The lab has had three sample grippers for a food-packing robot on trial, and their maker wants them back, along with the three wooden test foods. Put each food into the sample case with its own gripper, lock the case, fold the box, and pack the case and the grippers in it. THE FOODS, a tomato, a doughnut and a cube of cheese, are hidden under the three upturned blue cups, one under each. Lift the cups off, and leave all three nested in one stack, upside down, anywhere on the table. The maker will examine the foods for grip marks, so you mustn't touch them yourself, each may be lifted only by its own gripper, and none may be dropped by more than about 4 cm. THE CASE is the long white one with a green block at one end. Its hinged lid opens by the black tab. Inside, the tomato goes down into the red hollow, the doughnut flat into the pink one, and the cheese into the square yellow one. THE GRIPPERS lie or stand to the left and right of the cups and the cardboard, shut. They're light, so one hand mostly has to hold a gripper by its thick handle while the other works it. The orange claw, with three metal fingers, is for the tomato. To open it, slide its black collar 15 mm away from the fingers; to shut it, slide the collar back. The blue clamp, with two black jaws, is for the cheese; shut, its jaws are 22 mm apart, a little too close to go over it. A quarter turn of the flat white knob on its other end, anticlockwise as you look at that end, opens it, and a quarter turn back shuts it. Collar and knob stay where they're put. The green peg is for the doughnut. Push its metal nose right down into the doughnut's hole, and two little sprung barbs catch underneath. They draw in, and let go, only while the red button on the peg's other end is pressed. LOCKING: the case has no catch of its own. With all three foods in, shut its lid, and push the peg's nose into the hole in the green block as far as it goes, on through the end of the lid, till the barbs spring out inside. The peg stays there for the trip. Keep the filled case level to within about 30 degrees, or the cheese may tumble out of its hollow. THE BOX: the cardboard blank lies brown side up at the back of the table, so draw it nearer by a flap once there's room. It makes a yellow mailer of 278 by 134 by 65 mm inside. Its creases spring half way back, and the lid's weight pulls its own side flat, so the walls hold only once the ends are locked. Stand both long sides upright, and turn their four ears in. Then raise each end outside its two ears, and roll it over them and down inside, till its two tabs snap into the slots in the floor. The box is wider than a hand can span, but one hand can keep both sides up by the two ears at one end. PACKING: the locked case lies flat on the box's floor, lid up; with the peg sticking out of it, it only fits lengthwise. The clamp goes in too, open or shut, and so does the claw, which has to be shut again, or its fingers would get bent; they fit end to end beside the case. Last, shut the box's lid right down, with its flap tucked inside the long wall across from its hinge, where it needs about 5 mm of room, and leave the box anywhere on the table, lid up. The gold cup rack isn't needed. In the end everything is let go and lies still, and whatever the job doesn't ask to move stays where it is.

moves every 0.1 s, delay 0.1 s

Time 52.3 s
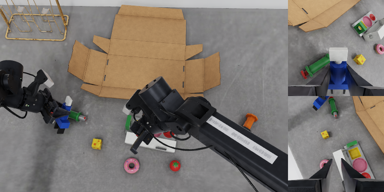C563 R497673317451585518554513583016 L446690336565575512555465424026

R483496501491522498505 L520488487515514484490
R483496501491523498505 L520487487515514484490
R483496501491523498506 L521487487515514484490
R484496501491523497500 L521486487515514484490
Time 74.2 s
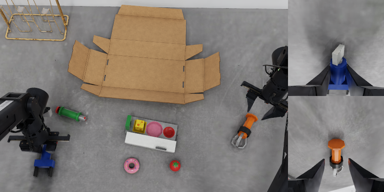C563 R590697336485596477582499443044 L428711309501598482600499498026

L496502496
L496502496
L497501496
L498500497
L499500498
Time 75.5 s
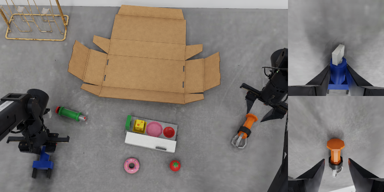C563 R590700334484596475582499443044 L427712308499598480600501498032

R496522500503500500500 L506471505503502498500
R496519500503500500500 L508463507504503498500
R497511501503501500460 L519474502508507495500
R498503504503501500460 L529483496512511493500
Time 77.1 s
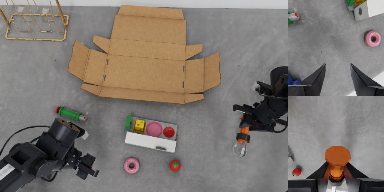C563 R578695324473596496595526481022 L463695301530592527584488447045

R480490495516482509490 L538489500518512490500
R480490495516482510490 L539488500518512489506
R480490495516482510490 L539487499518512489506
R480490495516482510490 L539486499518512488505
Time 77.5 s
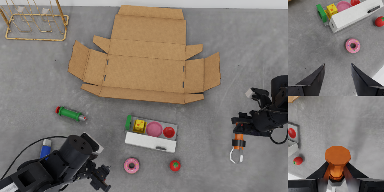C563 R572693320463593503593537505022 L476693298544582537573492432048

R481489495517482510490 L539486498518512488500
R480488495517482510490 L540485498518512488500
R480488494517482510490 L540484498518512489500
R480488494517483510490 L539483498518512488500
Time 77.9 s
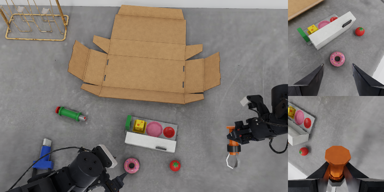C563 R566691316453588509585543530022 L489691295559569543560498420051

R480488494517483510490 L539483497518513488500
R480488494517482510490 L539482496518513488500
R479488494517482511490 L540481495519513488500
R479487493517482511490 L540481495519513487500
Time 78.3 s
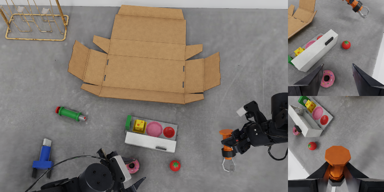C563 R560689312442581512572544553022 L502689293572554543546509412051

R479487493517482511490 L540482495518513487500
R479487492517482511490 L540486499514510489500
R479487492517482511490 L540489503511508491500
R479486491516482511490 L527489504507505493500
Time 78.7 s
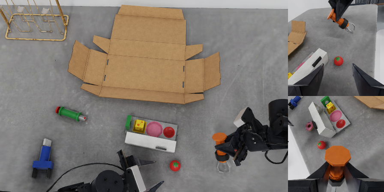C563 R554687309432573511554540574022 L515688292582540541535521409051

R479486490516482511490 L514487502504503494500
R479486490516482511490 L507488500502502495500
R479486490516483512490 L506490500502501496500
R479486489516483512490 L505491500502501496500
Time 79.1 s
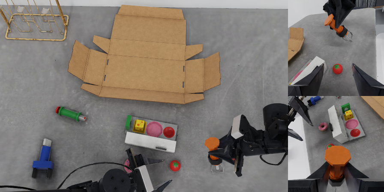C563 R548684305424564506533531589022 L519687292584537540533523409051

R479486489516483512490 L505491501502501496500
R480485489516483512490 L503493501501501497500
R480485489516483512490 L502496500
R480486489515483512490 L501498499
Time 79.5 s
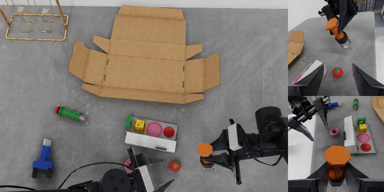C563 R541682301417556499510518598022 L520685292586534539533523408051

R480487489515484512490
R481486489514484512490
R481486489514484512490
R480486489514484512490
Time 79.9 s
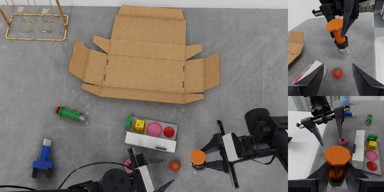C563 R536680297413549490490504599022 L520685292586533539533523408051

R480487490514485512490
R485489494510490510490
R487492497506495507490
R487495499504498506490
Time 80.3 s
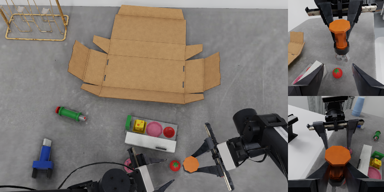C563 R530678293412543479471488595022 L520685292586533539533523408051

R487496500503499505490
R489495500502499505490
R489495500502499505490
R489495500501499505490
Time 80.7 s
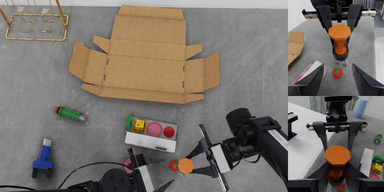C563 R526679292412543477468484593022 L520685292586533539533523408051

R489495500502500505490
R492493500501500505490
R495492501501500505490
R496492501500500505490
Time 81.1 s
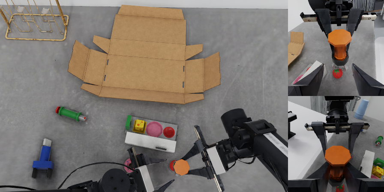C563 R524680292412543477467483593022 L520685292586533539533523408051

R496492501500500505490
R497492501500500505490
R497492501501500504490
R498494500501500503490
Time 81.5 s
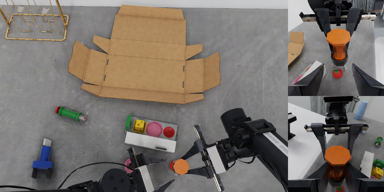C563 R524679292412541477468482593022 L520685292586533539533523408051

R499496500
R499497500
hold
hold
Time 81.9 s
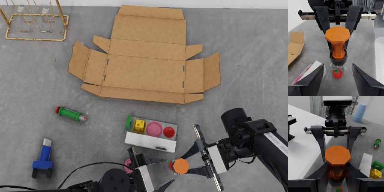C563 R523678292411539477468481593022 L520685292586533539533523408051

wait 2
R499502500502500500490 L507504504
R497504501504499500490 L515507507
R498504501503500500490 L519508509
R500503501 L519507509
R501502500 L511504506501500500474
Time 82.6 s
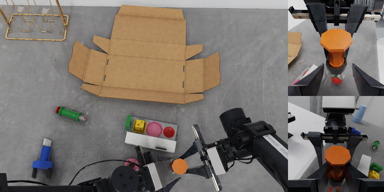C563 R522678292411539478467477592022 L525687294586534539532523408051

L503502502500500500474
L500501500500501500484
L500501499500501500489
L500501499500501500489
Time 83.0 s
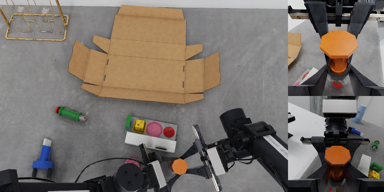C563 R522678292411539478468477592022 L527688295586533539533524409037

L501501499500501500489
L500496497
L500491496
L499487497
R501503500 L500485497
R501510502 L501496500
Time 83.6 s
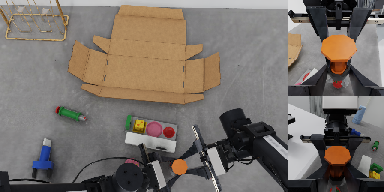C563 R522678292410538478468478592022 L527685295586534539532524408037

R502517504 L501508503
R502521505 L502513504
R502521505 L502513505
R502521505 L502513505
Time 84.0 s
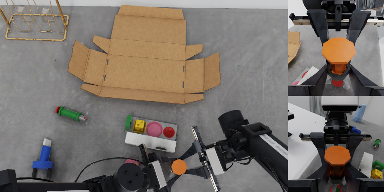C563 R522683293410538478468479592022 L527689295585535539532524408037

R501521505 L502513505
R501515504 L501506503
R501508502 L501499502
R501504501 L502502502
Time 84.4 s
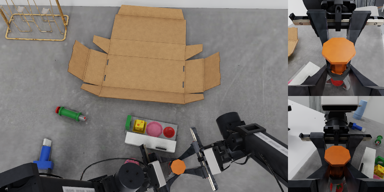C563 R523688294410538478468479592022 L527694297585535539532524408037

R501503501 L502509503
R501503500 L501513504
R499500500 L500517504
R498498500 L499513502
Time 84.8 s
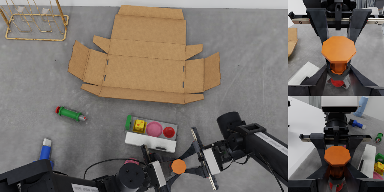C563 R523690295411541479468478592022 L528697298586533539532524409037

R498497499 L499507500
R498497499 L499503499
R498497499 L499503499
R498497499 L499503499499500501514
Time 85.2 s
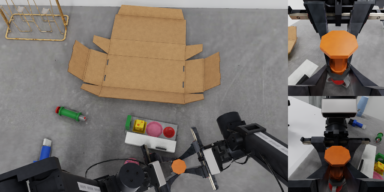C563 R523690295411541479468478592022 L529699298586532539532524409037

R498497499 L499503499499500501512
R499498500 L498503500499500501509
L498503501
R502501501 L499503501
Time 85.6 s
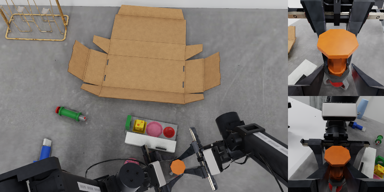C563 R523689295411539478467477592022 L529699298586533538532524408048

L499502501
R504491498499502500490 L487494495
R507481495498505500490 L475485489
R506480494498505500490 L478484490
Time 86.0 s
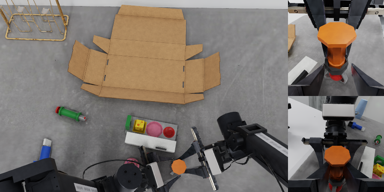C563 R523688294410539479468477592022 L527699297586534538531523408048

R510487496497508501490 L489477497
R515494498495511502490 L496469501500501501500
R517495499495513502490 L499464503
R516494507495515503490 L499474512499509503500
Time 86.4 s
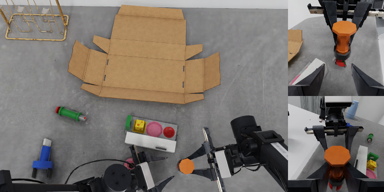C563 R528682294408538490480478596022 L521688295586533538532523408048

R515492515495518503490 L498485519497515506500
R512492528495519504490 L497492522497519507500
R509492537495519504490 L499496518498520506500
R505495530497513503490 L499499510499515504500
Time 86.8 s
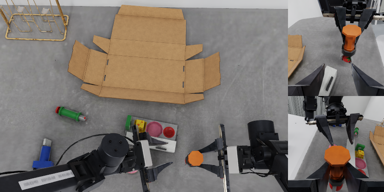C563 R534680300406534508503483599022 L520682303589539523516521404048

R505494530497513503490 L499499510498515504500
R506494535496516503490 L500497515498517504500
R505495530498513502490 L499497514499513503500
R501495532498515501490 L498498512498515503500
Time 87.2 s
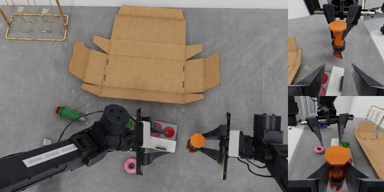C563 R535678311407531522520488597022 L520682310590544507499518402048

R496496535497518502490 L498497515498518504500
R484494536497522502490 L496496521497520504505
R475493534497523503490 L495499518497521505505
R483493524498517503490 L496500508497515504500
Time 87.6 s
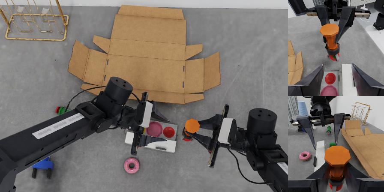C563 R531678320413531538538493592022 L519681318587548488479515403051

R485493522499517503490 L496499506497514503500
R482495520499516503490 L497497508497514502500
R481495519500516503490 L496498510497513502500
R491494516501512502490 L496499503498509502500
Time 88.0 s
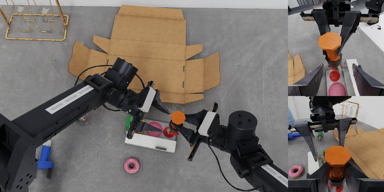C563 R523677325419530550552498585022 L518680324581552473463511408053

R499494512502508501490 L497498503497510501500
R502494509502505501490 L499496507497511501500
R502494507503504501490 L497498507496510502500
R502494507503503501490 L496498504497509502500
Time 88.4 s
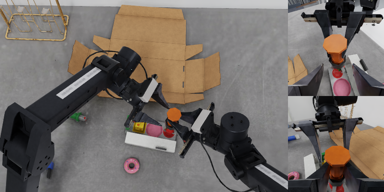C563 R521677327422531555557500582022 L518680327576554464453508412053

R502494507503503500490 L497497500497507501500
R502495506503503500490 L500500498497506501500
R501495505503502500490 L503502499497506501500
R500497503 L505504500497507501500
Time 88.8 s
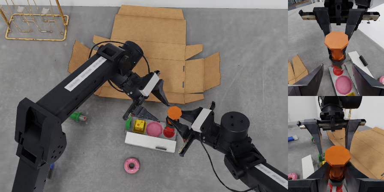C563 R521676328423530557559499581022 L518680330572555457446506416053

L504504499497507501500
L502502496497504501500
L500500495498502501500
L499499497
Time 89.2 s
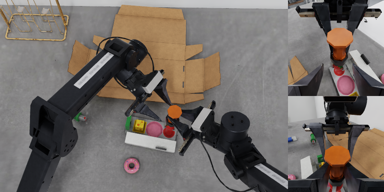C563 R521676329423529557559498580022 L519682330569555453441504419053

L499499497
L500499497
L500499497
L500499498
hold
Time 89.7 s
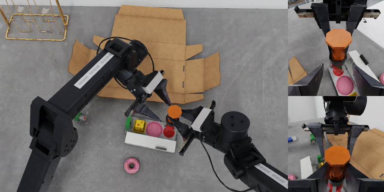C563 R521676329423529557559498580022 L519681330569555452441504419053

hold
hold
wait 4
R500509500498500500490 L502512499
R500518500496500500490 L504524497
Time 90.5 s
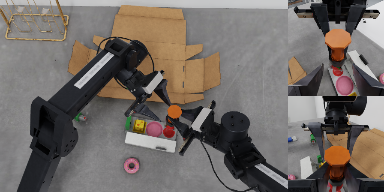C563 R521676329423529557559498580022 L519682330568555452441503420053

R501522499497500500490 L508530495
R501520498 L511526495
R500516499 L514522494
R500515499 L516519492
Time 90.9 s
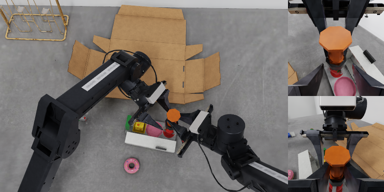C563 R521684329424531557560500580022 L521693327568555451440502420053

R500508499 L512510495501499499473
R500503498 L506501499501499499473
L501497502500499499483
L500497501499499499489
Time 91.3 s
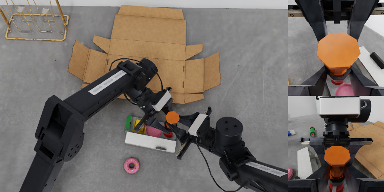C563 R521686329423531556559500581022 L525697325568555451440503420037

L500497500499499499489
L500497500499499499489
L500492500
L500487501
L500483500
